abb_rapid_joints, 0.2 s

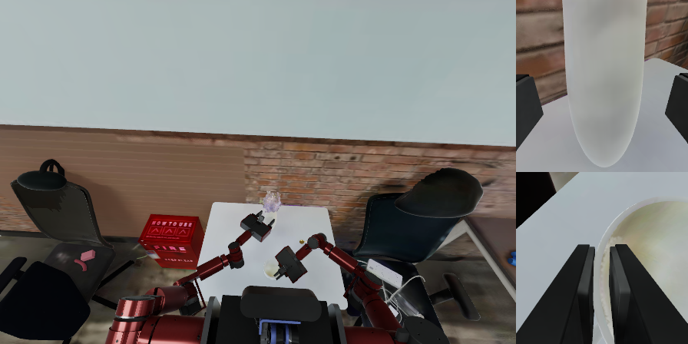R joints 147 -89 19 53 -87 74 -88, 303 -55 74, -32 55 -77, 80 59 9, 8. L joints -109 -101 146 -66 51 22 -64, 586 14 167, 78 -57 -26, -59 -81 0, 78. Camera -52 46 1213, 69 2 -72, 5 -100 1
T_ROB_R: MoveAbsJ [147.4,-89.3,19.3,52.6,-87.5,73.5,-88.0], vmax, fine, tool0;
T_ROB_R: g_MoveTo 8.4;
T_ROB_L: MoveAbsJ [-108.5,-101.3,146.4,-66.3,50.8,22.4,-63.6], vmax, fine, tool0;
T_ROB_L: g_MoveTo 78.0;

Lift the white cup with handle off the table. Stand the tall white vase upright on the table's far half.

T_ROB_R: g_MoveTo 0.0;
T_ROB_L: MoveAbsJ [-107.5,-98.7,148.3,-70.4,49.4,24.3,-63.1], vmax, fine, tool0;
T_ROB_L: g_MoveTo 75.5;
